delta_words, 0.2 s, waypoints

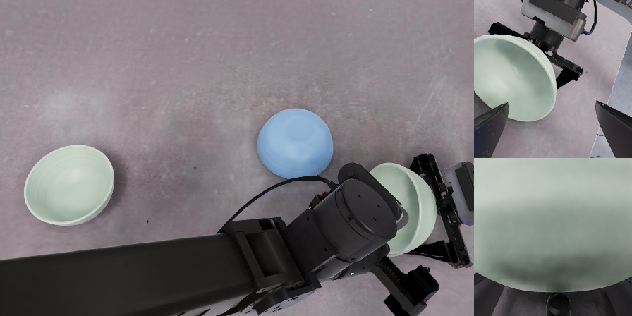R 249 590 216, -79 61 -5, -5 1 100, 89. L 200 491 148, 77 59 25, 47 -26 -84, 89. Camera 604, 0 87 49, 100 0 0

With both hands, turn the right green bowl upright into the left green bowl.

R right 0 close 1 L down 2 tipaway 0
